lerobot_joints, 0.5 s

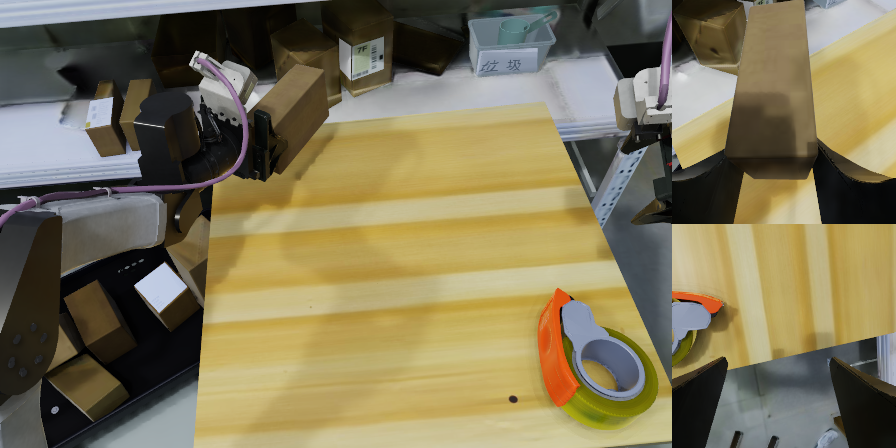R joints -9 112 115 -83 -41 -99, 411 -287 310, 22 63 -75, 97 -3 25, 86. L joints -10 120 74 32 18 4, 570 161 224, 86 -46 -22, -48 -88 0, 52. Camera -2 -3 794, 59 8 -81, 5 -100 -6
{"right_j1.pos": -8.9, "right_j2.pos": 112.5, "right_j3.pos": 114.8, "right_j4.pos": -83.4, "right_j5.pos": -40.9, "right_j6.pos": -98.8, "right_grip.pos": 99, "left_j1.pos": -9.6, "left_j2.pos": 119.7, "left_j3.pos": 74.2, "left_j4.pos": 31.9, "left_j5.pos": 18.3, "left_j6.pos": 4.2, "left_grip.pos": 60}

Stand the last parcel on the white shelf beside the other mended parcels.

{"right_j1.pos": -8.9, "right_j2.pos": 112.5, "right_j3.pos": 114.8, "right_j4.pos": -83.4, "right_j5.pos": -40.9, "right_j6.pos": -98.8, "right_grip.pos": 100, "left_j1.pos": -3.1, "left_j2.pos": 121.4, "left_j3.pos": 78.5, "left_j4.pos": 28.9, "left_j5.pos": 17.2, "left_j6.pos": 3.5, "left_grip.pos": 15}
